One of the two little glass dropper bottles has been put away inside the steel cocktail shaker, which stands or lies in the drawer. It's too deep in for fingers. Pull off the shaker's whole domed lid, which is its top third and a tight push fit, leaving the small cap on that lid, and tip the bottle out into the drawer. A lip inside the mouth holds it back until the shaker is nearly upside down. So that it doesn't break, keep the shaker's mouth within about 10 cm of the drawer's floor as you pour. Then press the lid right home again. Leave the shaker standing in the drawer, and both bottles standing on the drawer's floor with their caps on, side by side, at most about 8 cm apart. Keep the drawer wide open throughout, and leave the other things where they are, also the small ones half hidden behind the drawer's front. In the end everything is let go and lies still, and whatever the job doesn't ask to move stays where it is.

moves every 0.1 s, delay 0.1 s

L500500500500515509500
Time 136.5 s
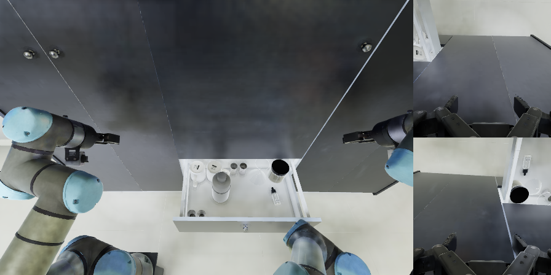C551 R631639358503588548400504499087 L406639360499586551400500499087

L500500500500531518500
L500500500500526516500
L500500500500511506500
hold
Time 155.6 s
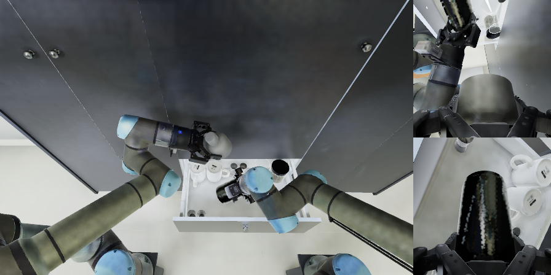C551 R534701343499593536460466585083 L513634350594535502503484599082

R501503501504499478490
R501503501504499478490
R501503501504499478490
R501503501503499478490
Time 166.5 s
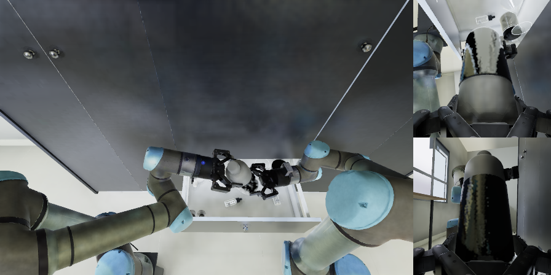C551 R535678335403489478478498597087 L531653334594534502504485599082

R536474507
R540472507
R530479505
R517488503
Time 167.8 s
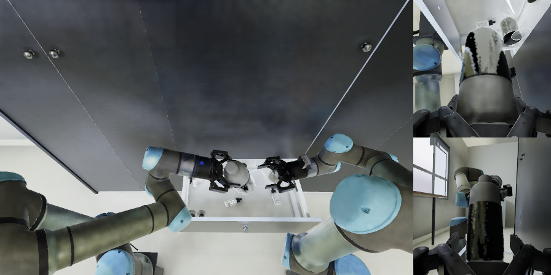C551 R549672338403495478478498597081 L529656334593537501504486599082

R496516497501499493500 L491511503499501503490
R497511498501499495500 L494508502
R497511497501500495493 L494508502500500502490
R497513498501500495493 L494510502499500503490
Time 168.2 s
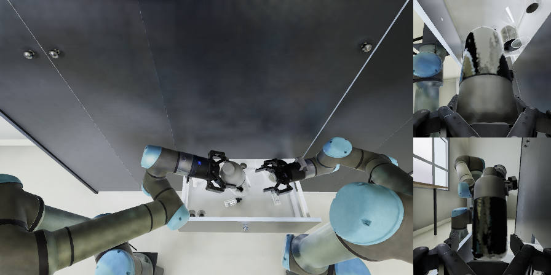C551 R547677337403503477477498597081 L526659335592540500505487599082

R496517498501500493494 L492512503499500504490
R496517498502499493500 L492511503499500503490
R496516498502499493500 L491511503499500503490
R497516498502499493500 L491511503499501503490
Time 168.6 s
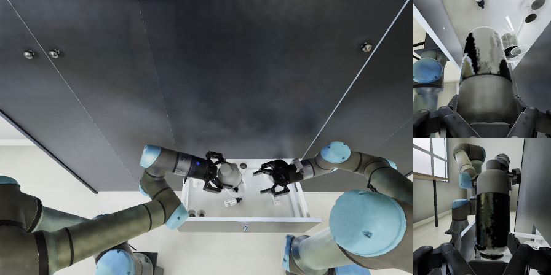C551 R546682337404512476476497597075 L523663336590544500506488599082

R498511498501499495500 L494508502
R498511498501499495493 L494508502499501502490
R497513499501500495493 L494510502499500503490
R496517499501500493493 L492513503499500504490
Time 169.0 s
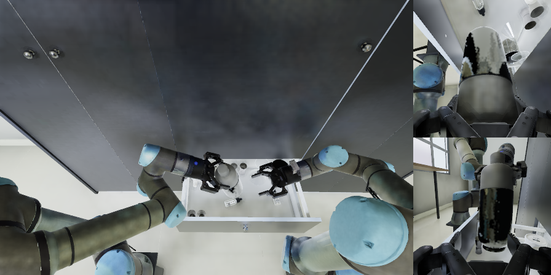C551 R545687337405519476475497597072 L520667337589546499507490599082

R496517499501500493500 L492513503499500504490
R496516499501499493500 L491512503499500503490
R496516499501499493500 L491512503499500503490
R498511499501499495500 L494508502
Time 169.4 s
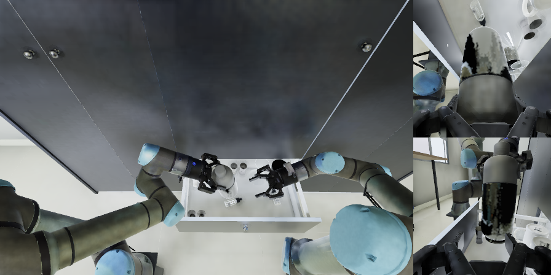C551 R544693336407528476474498597068 L517671338586550498507491599082

R498511499501499495494 L495508502499501502490
R498513500501499494494 L494510502499501503490
R496517500501499493494 L492513503499501504490
R496517501502500493500 L492512503499500503490
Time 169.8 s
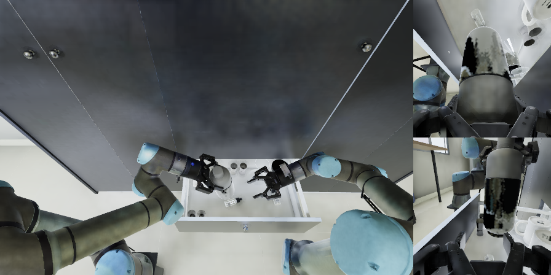C551 R543698337410535475473498596062 L515675339585553497508493599082

R496516500502500493500 L492512503499500503490
R497516500502499493500 L492513502499500503490
R498511500501499495500 L495509501
R498512501501499495494 L494509502499500502490
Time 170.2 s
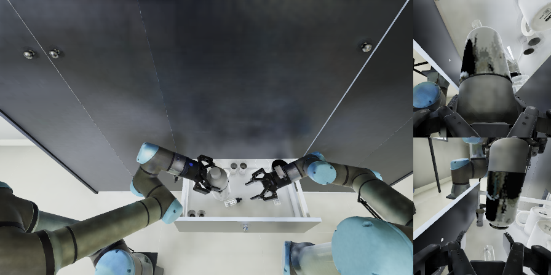C551 R542704337413543476472497596062 L512679340583556497508494599082

R497513501501500495494 L494510502499500503490
R497517501501499493494 L492513503499500504490
R497517501501499493500 L492513502499501503490
R497517502501499493500 L492513503499501503490
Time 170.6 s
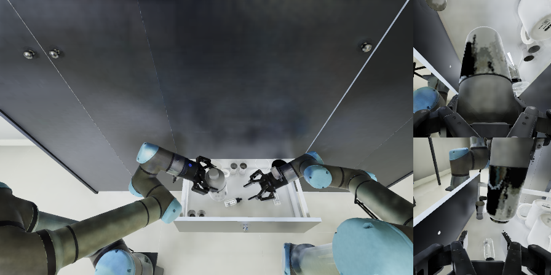C551 R541709338417550476471498596056 L510683341581559496508495600082

R497517502501500493500 L492513503499501503490
R498512501500500495500 L495509502
R498512501501500495494 L495509502500500502490
R497513502501499495494 L494510502499500503490
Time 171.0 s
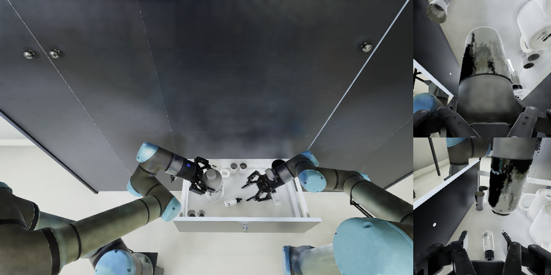C551 R540714338421557477471498596056 L507686342579561495509496599082

R497516503501499493494 L492513503499500503490
R497516503501499493500 L492513503499500503490
R497516503502499493500 L493512502499500503490
R497516502501499494500 L493512503499500503490
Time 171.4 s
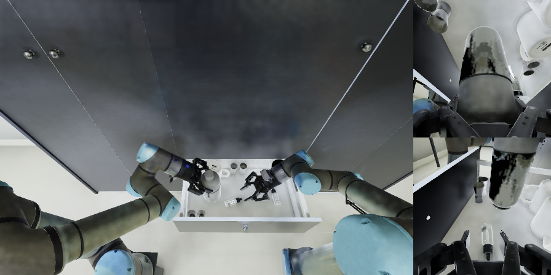C551 R539719340426564477469499595049 L505691343577564494509498600082

R498513502501500495500 L494510502499500503490
R498512502501500495500 L495510502
R498511502501500495495 L495509501499500502490
R498511502500499496500 L496509502
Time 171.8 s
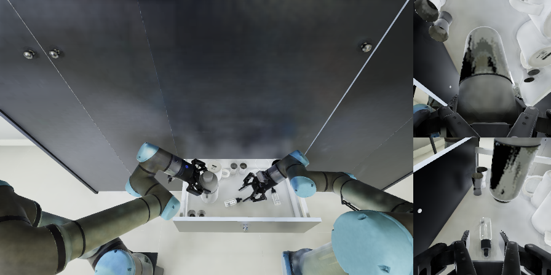C551 R538724341431569478469499595049 L502694344574567494509499600082

R499510502500500496500 L496508501500500502490
R499509502501499496500 L497508501
R499508502501500496500 L497507501500500502490
R499507501 L497506501
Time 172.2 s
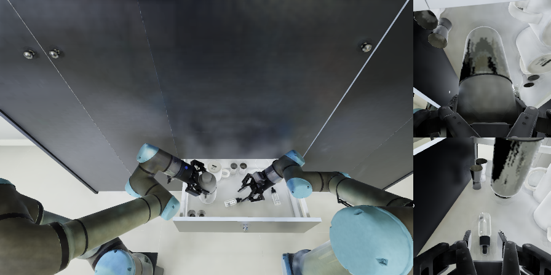C551 R537728341435573478468500595045 L501697344573568494509499600082

R499506502500500498500 L497506501
R499504501 L498504501
R499502500 L500504500
L500504500
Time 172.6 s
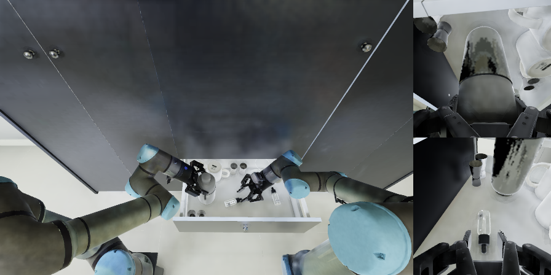C551 R537729342436574478468500595045 L500699344573569494509500600082

L500505499
L500504499
L500504499
L500503500
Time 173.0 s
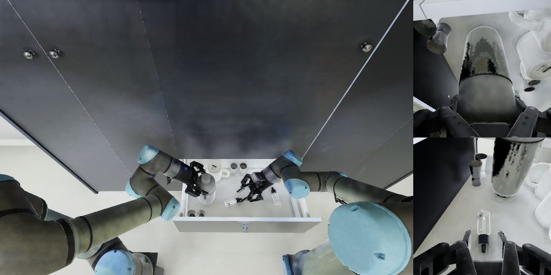C551 R537729342436574478468500595045 L500701344573569494509499600082

L500503500
L500502500
L501503500
L500503499
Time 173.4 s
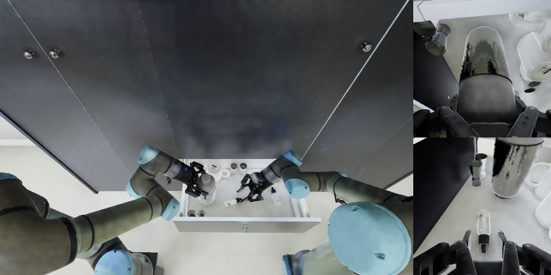C551 R537729342436574478468500595045 L500702345573569494509500600082

L500503499
L500503499
L501503500
L501503500
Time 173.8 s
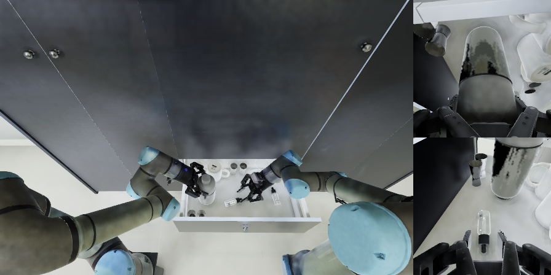C551 R537729342436574478468500595045 L500703344573569494509499600082

L500502499
L500502499
L500503499
L501502500
